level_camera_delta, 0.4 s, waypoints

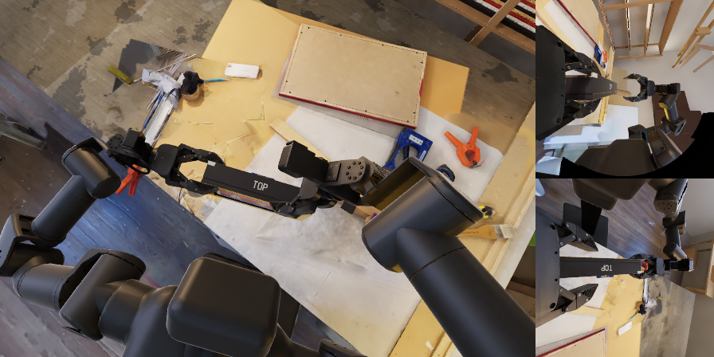R 33 617 172, -55 82 18, 29 -2 96, 78. L -111 668 206, 96 3 -27, -27 2 -96, 56. Camera 957, 1 96 29, 100 -1 0

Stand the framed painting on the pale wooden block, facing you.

R457555506499498497501 L500500500500500500459
